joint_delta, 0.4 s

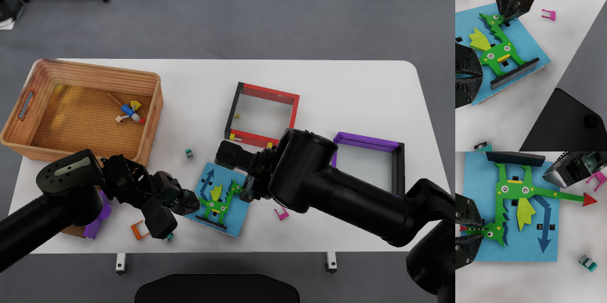R joints -50 -33 67 -113 -26 83 28, 387 -63 35, 8 24 -97, 95 -30 0, 10. L joints -30 48 -55 -105 -26 -15 -59, 340 65 34, -2 -52 -85, -59 70 -41, 0. Camera 146 -6 872, 39 -1 -92, 2 -100 2

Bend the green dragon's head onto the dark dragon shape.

R529521461499497535471490
